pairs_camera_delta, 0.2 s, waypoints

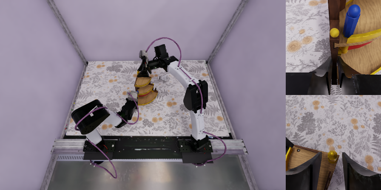R -29 -150 824, -94 20 26, -4 -86 52, 40. L -52 27 908, 24 -70 67, 97 19 -14, 10. Camera 858, -2 -51 -86

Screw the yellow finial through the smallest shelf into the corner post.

R: position x=+0 y=+0 z=+0 grip=-5 | L: position x=+0 y=+0 z=+0 grip=-10
